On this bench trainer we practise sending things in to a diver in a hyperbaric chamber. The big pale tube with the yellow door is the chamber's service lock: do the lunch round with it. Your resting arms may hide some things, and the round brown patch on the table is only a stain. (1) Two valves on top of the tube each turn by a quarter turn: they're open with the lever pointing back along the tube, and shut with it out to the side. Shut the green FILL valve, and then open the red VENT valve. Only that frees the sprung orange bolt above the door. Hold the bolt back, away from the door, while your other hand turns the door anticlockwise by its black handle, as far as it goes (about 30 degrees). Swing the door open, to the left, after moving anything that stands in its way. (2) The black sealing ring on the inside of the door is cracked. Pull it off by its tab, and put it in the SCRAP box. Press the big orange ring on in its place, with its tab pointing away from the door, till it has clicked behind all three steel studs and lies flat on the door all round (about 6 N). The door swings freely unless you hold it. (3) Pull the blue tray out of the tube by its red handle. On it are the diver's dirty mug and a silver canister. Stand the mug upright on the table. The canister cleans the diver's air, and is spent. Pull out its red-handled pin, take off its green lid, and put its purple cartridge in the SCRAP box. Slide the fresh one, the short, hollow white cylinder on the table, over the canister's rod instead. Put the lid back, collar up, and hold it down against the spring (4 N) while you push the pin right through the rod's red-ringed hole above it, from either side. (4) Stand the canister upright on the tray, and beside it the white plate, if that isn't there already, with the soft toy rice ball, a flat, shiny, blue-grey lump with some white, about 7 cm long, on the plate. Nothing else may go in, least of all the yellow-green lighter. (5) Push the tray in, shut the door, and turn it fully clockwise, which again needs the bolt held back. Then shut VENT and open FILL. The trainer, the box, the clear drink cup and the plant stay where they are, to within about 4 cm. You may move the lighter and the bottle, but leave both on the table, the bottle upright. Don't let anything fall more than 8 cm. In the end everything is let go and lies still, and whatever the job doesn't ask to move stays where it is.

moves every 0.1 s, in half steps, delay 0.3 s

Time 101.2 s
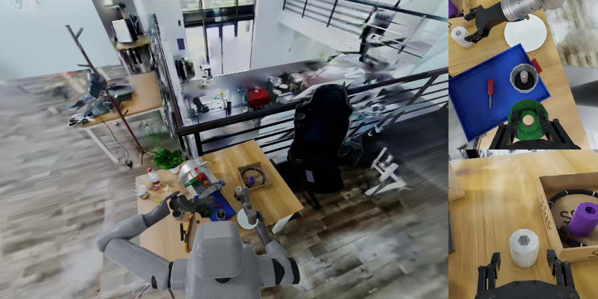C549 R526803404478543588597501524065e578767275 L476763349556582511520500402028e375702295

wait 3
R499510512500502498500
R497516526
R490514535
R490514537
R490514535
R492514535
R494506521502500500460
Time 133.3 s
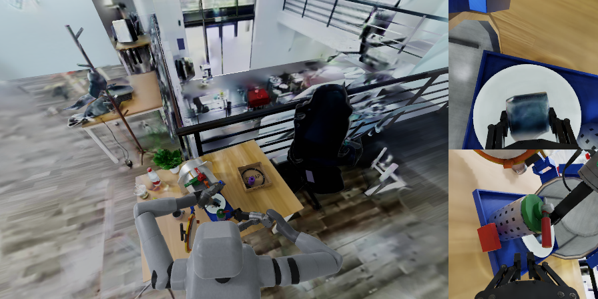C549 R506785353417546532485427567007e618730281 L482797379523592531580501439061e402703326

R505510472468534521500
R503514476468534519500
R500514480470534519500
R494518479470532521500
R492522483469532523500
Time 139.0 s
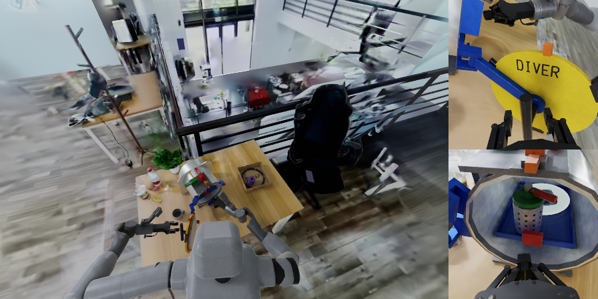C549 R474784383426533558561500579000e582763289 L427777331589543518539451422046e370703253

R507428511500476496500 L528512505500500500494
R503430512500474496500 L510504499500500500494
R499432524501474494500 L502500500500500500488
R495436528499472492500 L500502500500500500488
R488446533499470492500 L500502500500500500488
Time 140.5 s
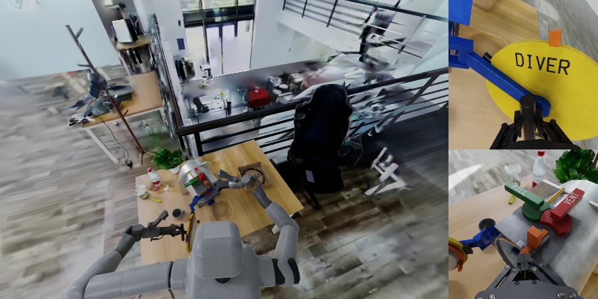C549 R472753389411543514515500599000e583742320 L435783330588542522542452423020e369703255

L584498505506468481500
L593498518508466479500e490504569
L594498526510464479500e490522608
L588500540514464481500
L583502549514466481500
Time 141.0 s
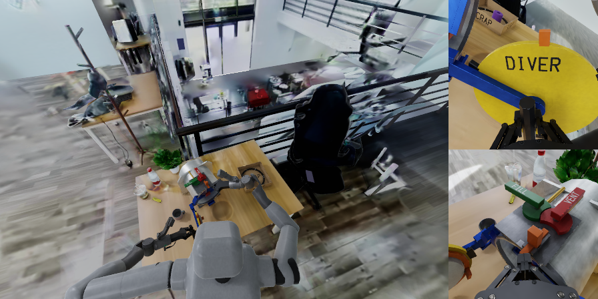C549 R472753389411543514515500599000e583742320 L452783330584529546554448433019e370703255

L574502562518466486500
L565502570519466490500
L554504578521466492500e557608567
L545504585521466494500e561610535
L528504590521464496500
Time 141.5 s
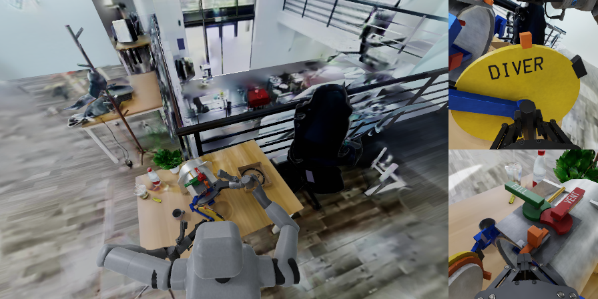C549 R472753389411543514515500599000e583742320 L472781344567507574567450445019e374718285

L516504590520466500500
L506504573514470502500
L498504556508474503500e538554488
L495504546504474502500e532550481
L491504543502472502500
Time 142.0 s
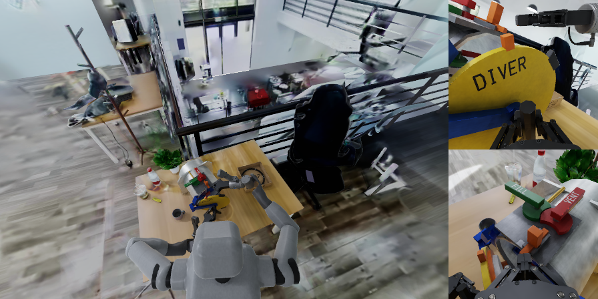C549 R472753389411543514515500599000e583742320 L480781365541489590580457458019e389741296

L490506539500472500500
L490504539500472500500
L493504523500482500500e526530487
L499504506e510516485
L502506496
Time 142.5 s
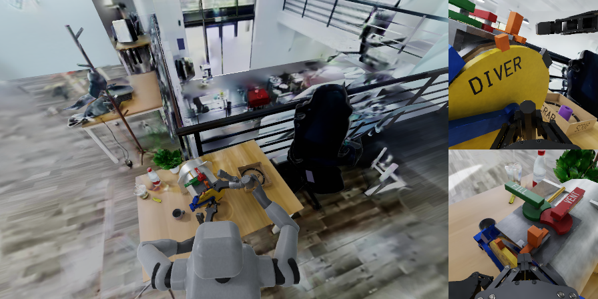C549 R472753389411543514515500599000e583742320 L478781377519486597589460477019e397752294

L502504498
L502504498
L502504498
L502506498
L502504498
L502504498
L502504498
L502504498
L502504498
L502504498
R489500507500500500490 L497504506500494500490
R476500515 L493502513500488500490
R470498519 L493502509500492500490
R472498519 L496502504e505518472
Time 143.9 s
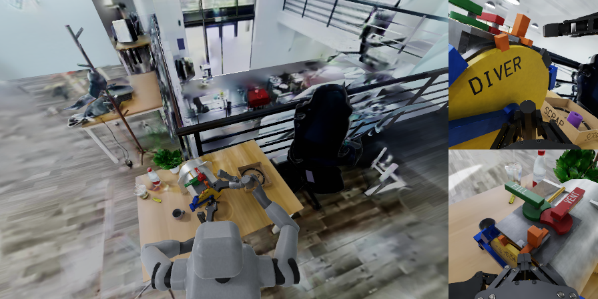C549 R472753389411543514515501599000e582742320 L478781379513485598590460482019e401756292

R485498512 L498502504e504518466
R485498512 L497502506493498507490
R482500514 L499502506491498513490
R481500512 L499502506491498513490
R489498507 L499502506493498507490
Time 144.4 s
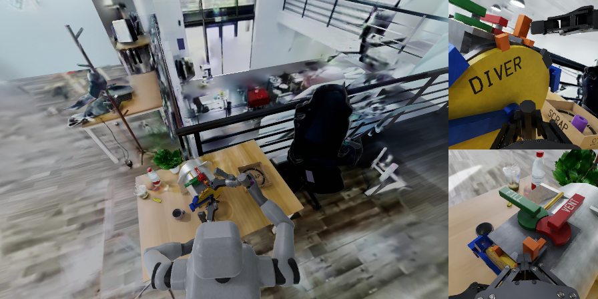C549 R467754392411543513515501599000e577741323 L477781380509486599591460486019e403759289

R496496504 L499502506491500513490e493500491
R498496504 L501502508483500522490e491496491
R498496504 L501502508481500524490
R498496504 L501502506481498524490
R498496504 L501502508483498524490
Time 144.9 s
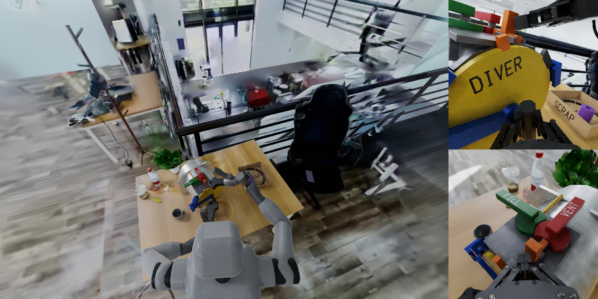C549 R464754394411543513515501599000e574741325 L478781381510495599595471489019e401758289

R498496504 L501502508483500522490
R498496504 L501502506483500524490e504502500
R498496504 L501502506483500524490e510508499
R498496504 L499504506483498522490
R498496504 L499502506483498522490
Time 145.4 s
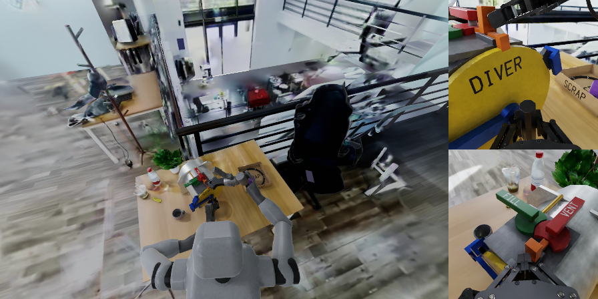C549 R464754394411543513515501599000e574741325 L480781382509513599599491492019e400756291

R498496504 L499502506491498513490
R498496504 L499500506e505506494
R498496504 L499498506e503506492
R498496504 L499500506
R498496504 L499498506
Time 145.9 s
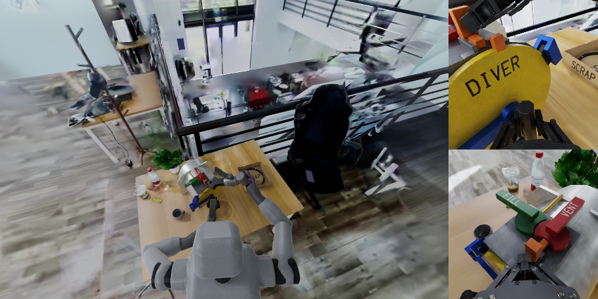C549 R464754394411543513515501599000e574741325 L480782382505527596600506493020e402757292

R498496504 L499498506
R498496504 L499498506
R498496504 L499500506
R498496504 L499498506
R498496504 L499498506
R498496504 L499500506
R498496504 L499498506
R498496504 L499498506
R498496504 L499498506
R498496504 L499500506
R507496491 L499500506
R517496478 L499498506
R549492479502502500514 L499498506500500500525
R574486490502502500514 L499498506500500500525e506512481
R598482505500502500534 L498498504502500500519e507516477
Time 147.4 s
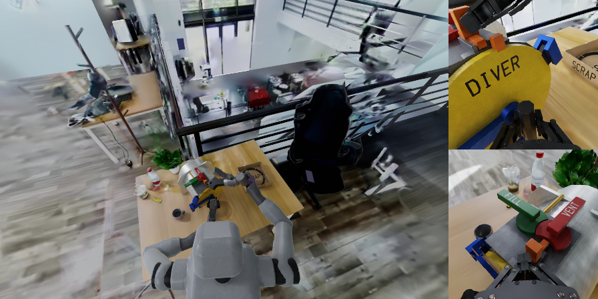C549 R465754392411543513515501599000e576741324 L480782382505527596600506494020e403758291

R607478512500500500525 L496502502
R615476519502502500537 L497492475
R614476521502502500525 L496482449
R597480519502502500527e536482482 L500444444509502491500e483504454
R575484516502502500516e528486487 L503406454518504484500e479500453
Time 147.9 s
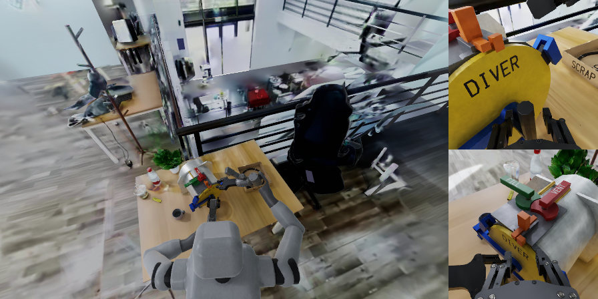C549 R486750391410543513515501599039e589739318 L480782382505526596600507493044e403759288

R537490508500502500509 L498400486520504482492
R515498506 L495406511522502484492
R502496500 L489412529524500487489
R500496500 L486420535523498488493e500500498
L473434543521496494491e500502496
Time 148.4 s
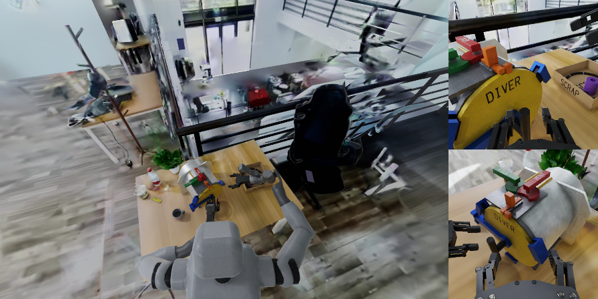C549 R504747394411542514516501599071e598735314 L480764373509514599600498491039e400759281

L467448547517496496494
Re510484503 L458458552514496500490
Re510484503 L454462555512496503493
L447468557508496505490
L444472556503496506494
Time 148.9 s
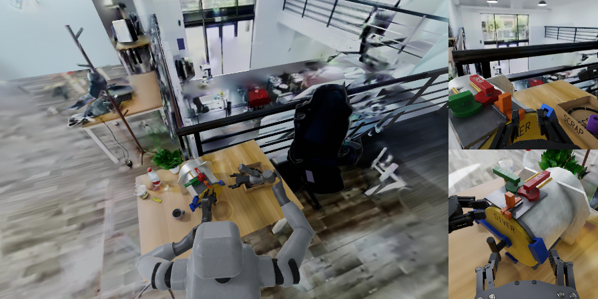C549 R504746394410542514516501599071e598735314 L476748382509497600599492491025e398758282

L442474554499498508492
L440476552497500508495
L436476551493500509494
L436476551487500511500
L436472549483502510493
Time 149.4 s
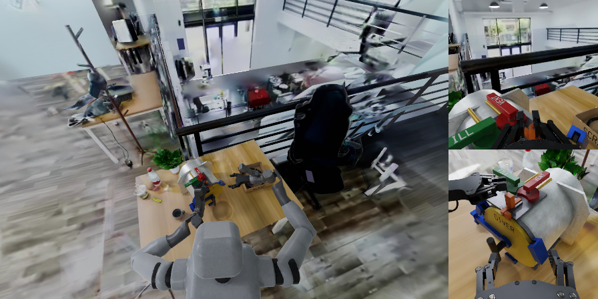C549 R504746394411542515516500599071e599733314 L464743395508496600600497492011e392751285

Re506488503 L436472547481502510500
Re508486503 L434472547475502509500
L438474548467500508500
L449476545463494506500
L463480540462490502500
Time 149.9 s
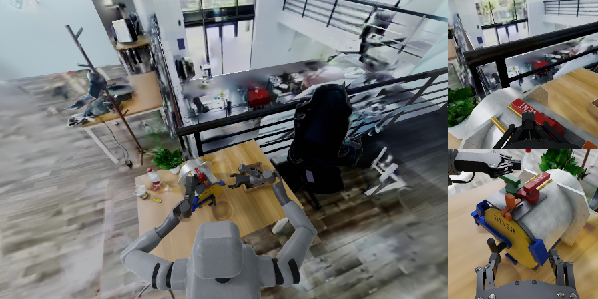C549 R504746394410542515516500599071e600732314 L450741407511516598599503488000e385741289

L484494532462484498500
L497506528462476496500e562492591
L518524522464474494500
L522534521470472497500
L521548514484484498500
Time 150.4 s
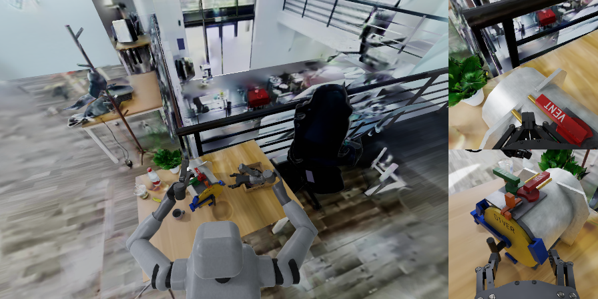C549 R504746394411542515516500599071e600731315 L440743415503553585600502496000e390737303

L513552511e496490504
L522536521e499480512
L532508536
Re506490503 L556494538
Re506488503 L567496532
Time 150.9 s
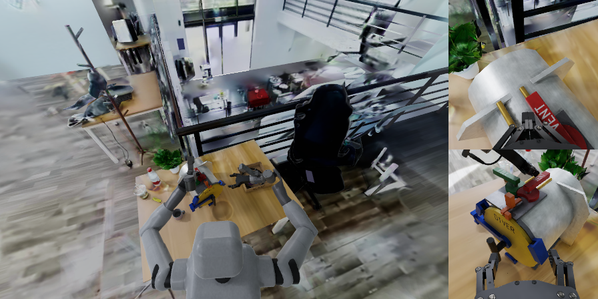C549 R504746394411542515516500599071e600731315 L445754419493567574599499510000e402736316

L570500518
L570502508e535480530
L561502491e522480521
L557500478
L536502482
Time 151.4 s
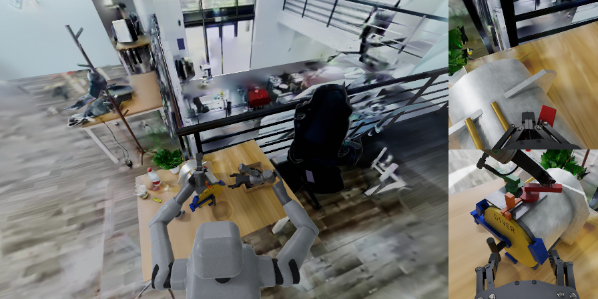C549 R504746394411542515516500599071e601730315 L459754426492566575599500511000e411734323

L519502492
L500478500
L496454504
L467454468e426418496
L431466430
